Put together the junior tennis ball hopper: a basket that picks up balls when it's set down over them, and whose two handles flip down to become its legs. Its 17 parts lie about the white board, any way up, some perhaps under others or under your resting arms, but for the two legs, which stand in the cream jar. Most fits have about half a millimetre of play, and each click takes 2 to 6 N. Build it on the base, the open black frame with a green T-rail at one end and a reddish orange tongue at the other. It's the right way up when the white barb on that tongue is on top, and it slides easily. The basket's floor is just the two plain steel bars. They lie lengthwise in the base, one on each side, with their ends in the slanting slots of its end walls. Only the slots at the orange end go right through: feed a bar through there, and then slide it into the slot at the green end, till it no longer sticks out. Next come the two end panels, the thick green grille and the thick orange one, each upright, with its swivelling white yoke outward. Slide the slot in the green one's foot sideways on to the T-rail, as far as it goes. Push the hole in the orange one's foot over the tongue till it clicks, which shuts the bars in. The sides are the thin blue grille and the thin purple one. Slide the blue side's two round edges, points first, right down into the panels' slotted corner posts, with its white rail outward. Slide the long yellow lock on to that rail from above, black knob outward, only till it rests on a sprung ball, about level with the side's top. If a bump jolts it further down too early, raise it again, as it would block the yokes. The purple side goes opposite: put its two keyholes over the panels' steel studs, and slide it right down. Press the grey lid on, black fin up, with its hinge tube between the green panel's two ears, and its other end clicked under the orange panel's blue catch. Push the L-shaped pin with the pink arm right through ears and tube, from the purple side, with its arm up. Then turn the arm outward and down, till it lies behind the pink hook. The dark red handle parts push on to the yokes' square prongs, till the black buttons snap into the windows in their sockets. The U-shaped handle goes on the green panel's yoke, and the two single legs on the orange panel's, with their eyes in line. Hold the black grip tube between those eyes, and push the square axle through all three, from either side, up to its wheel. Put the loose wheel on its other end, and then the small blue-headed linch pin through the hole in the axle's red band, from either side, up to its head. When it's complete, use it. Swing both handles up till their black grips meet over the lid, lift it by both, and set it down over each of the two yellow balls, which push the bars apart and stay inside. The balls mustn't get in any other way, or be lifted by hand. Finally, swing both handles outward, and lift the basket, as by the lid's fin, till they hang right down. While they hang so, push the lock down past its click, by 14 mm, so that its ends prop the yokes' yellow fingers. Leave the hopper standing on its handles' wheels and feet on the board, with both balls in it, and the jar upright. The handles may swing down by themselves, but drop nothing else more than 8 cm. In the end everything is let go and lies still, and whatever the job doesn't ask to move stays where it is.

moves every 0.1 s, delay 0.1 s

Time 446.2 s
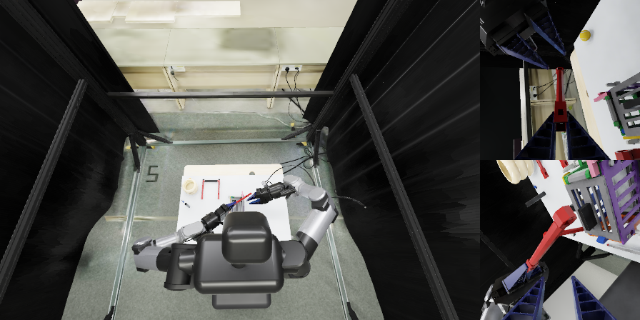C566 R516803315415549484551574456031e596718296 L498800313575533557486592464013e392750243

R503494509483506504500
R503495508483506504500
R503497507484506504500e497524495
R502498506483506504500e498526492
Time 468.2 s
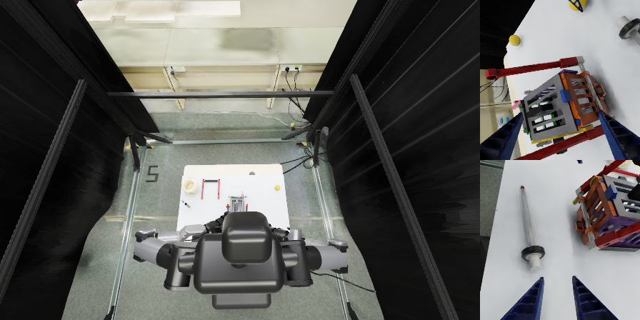C566 R529844277421557523503467594033e614744241 L493825293567563538473569433085e391747254

R505507492507493501500
R504507492507493501500
R502505491511490502500
R504506493507493500500
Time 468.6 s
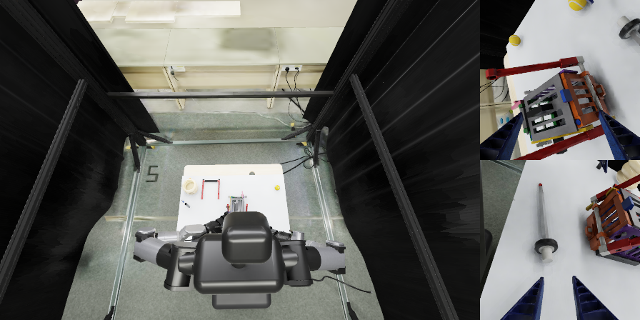C566 R531847273417552520492453588033e612747241 L493825293567563538473569433085e391747254

R501506496507493500500e496505512
R496505497509491501500e494508514
R498506496505494501500
R497504499502498500500
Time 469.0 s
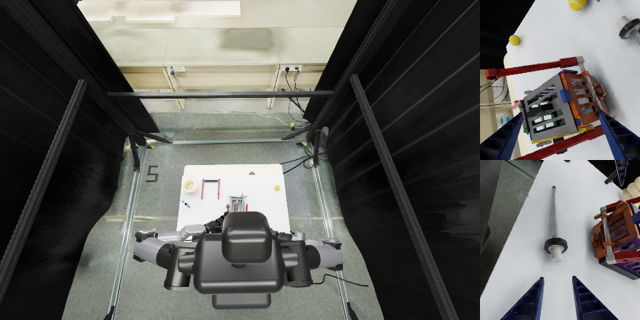C566 R531849271414548517484443581033e610750244 L493825293567563538473569433085e391747254

R495504501
R493504501501499500500e496504512
R495503501e497503515
R498502499
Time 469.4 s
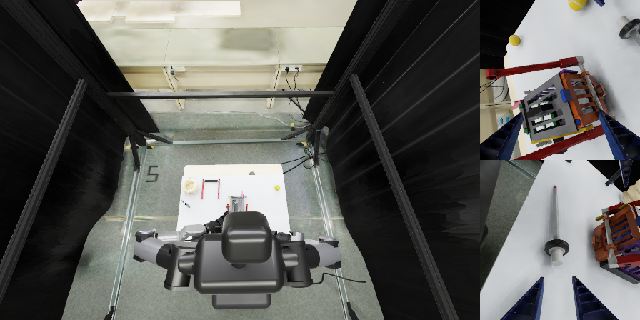C566 R529850271414548517483442580033e609751245 L493825293567563538473569433085e391747254

hold
hold
hold
R497501501
R495502501501499500500
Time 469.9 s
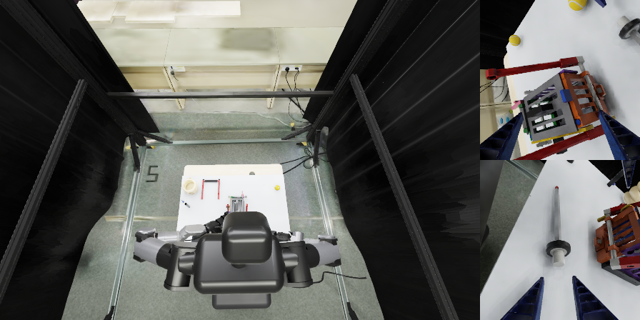C566 R529851271414548516482442580033e608752247 L493825293567563538473569433085e391747254

R494503501502499500500
R494504501
R496503501501500500500e496503507
R496503501502500500500e496503508
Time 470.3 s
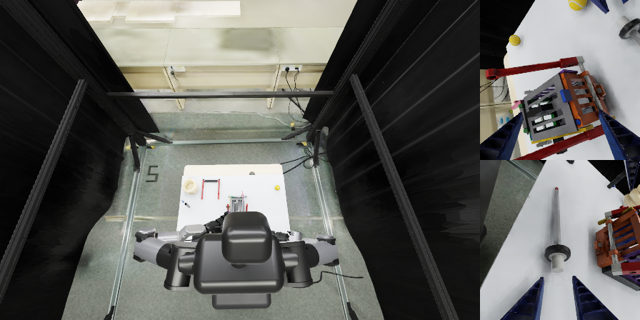C566 R526852272414548517482441578033e607753248 L493825293567563538473569433085e391747254

R495503500
R495502499
R496503501
R495504502
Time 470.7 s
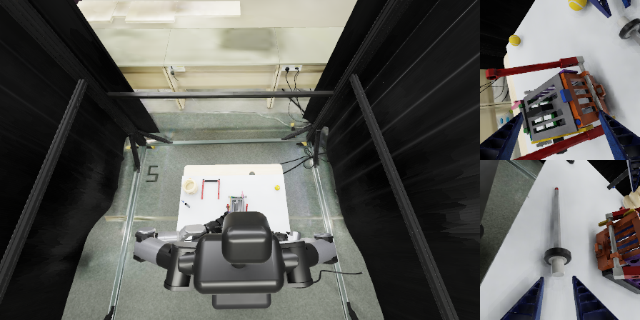C566 R524853272413547517482439577033e605755249 L493825293567563538473569433085e391747254

R496503502
R496503501
R495503502
R495503502
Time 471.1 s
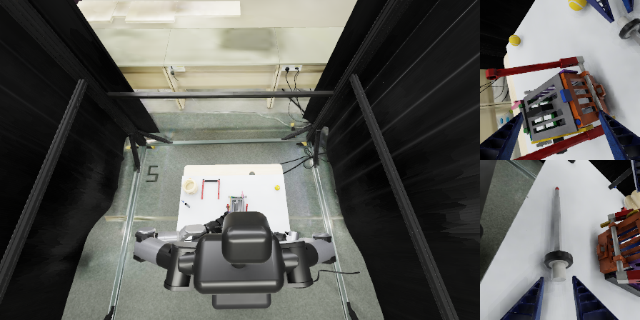C566 R522854272413547517482439578033e604756250 L493825293567563538473569433085e391747254

R496503502
R495503502
R495503503
R496502503
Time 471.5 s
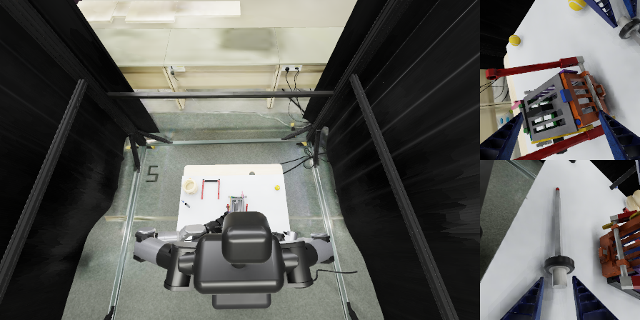C566 R520855272413547517482440578033e603757250 L493825293567563538473569433085e391747254

R499501502
hold
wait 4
R501501501
hold
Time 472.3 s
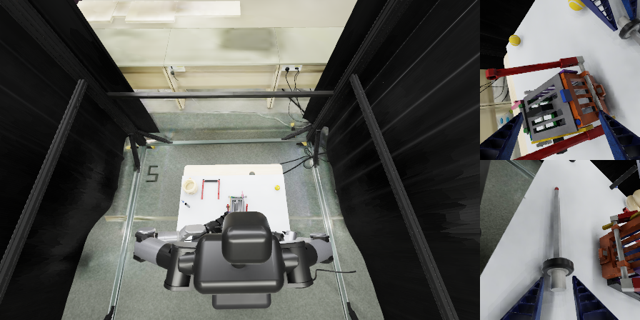C566 R519856273413547517482439578033e602758250 L493825293567563538473569433085e391747254

hold
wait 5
R500499499
hold
hold
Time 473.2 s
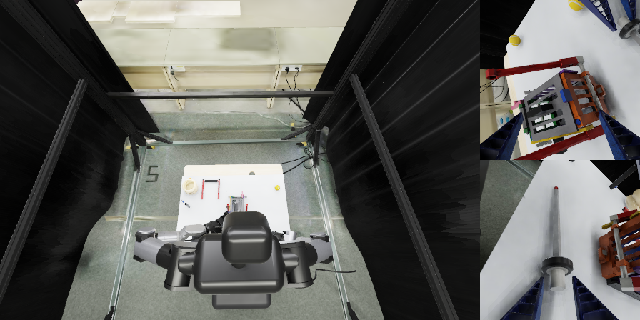C566 R519856273413547517482439577033e602758250 L493825293567563538473569433085e391747254

hold
hold
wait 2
R500500500500500500467
R500500500500500500467
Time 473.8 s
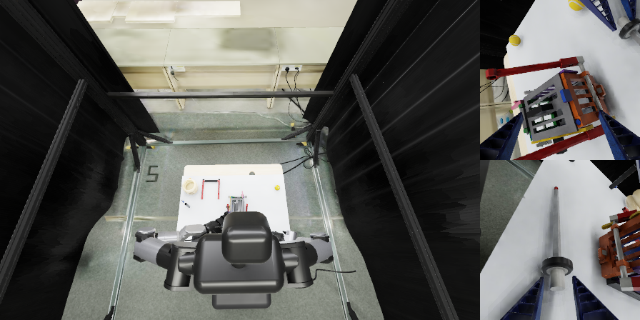C566 R519856273413547517482439578026e602758250 L493825293567563538473569433085e391747254

R500500500500500500481
R500500500500500500485
R500500500500500500485
R500500500500500500485
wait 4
R500487500 L496501501501501504491
R500474500 L492502502502501507491
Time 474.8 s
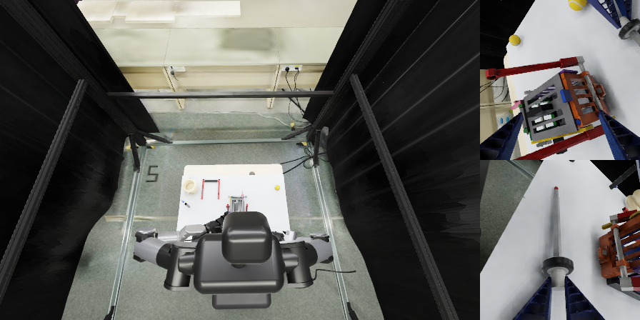C566 R520855273414548517482440578016e603757250 L493825293566564538472569433084e391746254

R498467501 L485502505504502512486
R497466500 L478504506505502516490
R498479500 L472504509506502516486
R498493500 L468505509505502516490
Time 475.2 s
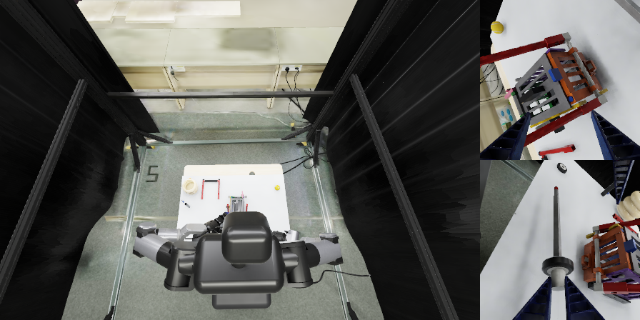C566 R520844273414548517481440578016e610749249 L487827295556573540460566437069e391744259

R499500501 L479503506503501510495
L481502506503501508490
L470505508504502512490
L472505508503501511494
